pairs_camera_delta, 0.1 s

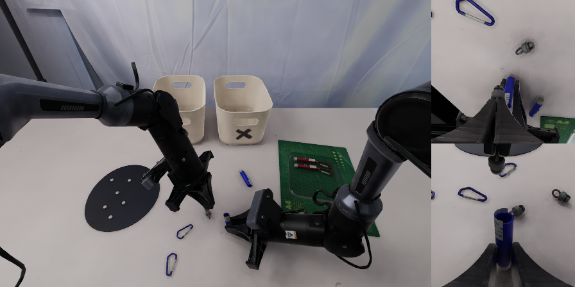R 39 190 486, -81 17 56, 35 -63 70, 12. L -19 126 452, 41 84 37, 36 -52 77, 2. Camera 493, 0 -74 -68

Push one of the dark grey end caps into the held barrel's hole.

R: position x=+1 y=+2 z=+0 rotation rx=-0.7 ry=+0.6 rz=-0.6 grip=-12 | L: position x=+23 y=-2 z=-3 rotation rx=+0.4 ry=-0.4 rz=-1.8 grip=-2
